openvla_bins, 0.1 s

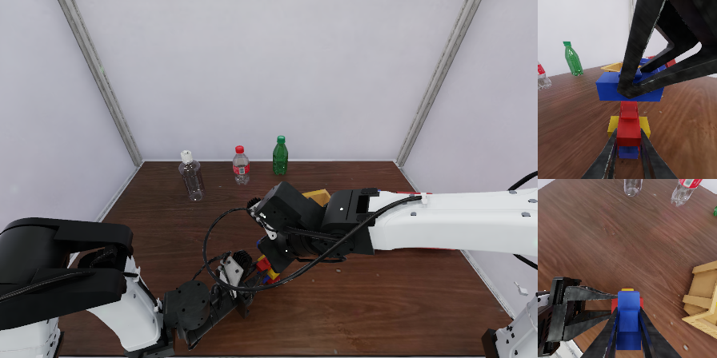R 1 155 509, -41 36 84, 72 -44 54, 26. L -21 214 532, 71 -34 62, 70 45 -55, 26. Camera 575, 0 -77 -63

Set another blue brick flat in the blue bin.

128 128 128 128 128 128 0 128 128 128 128 128 127 0
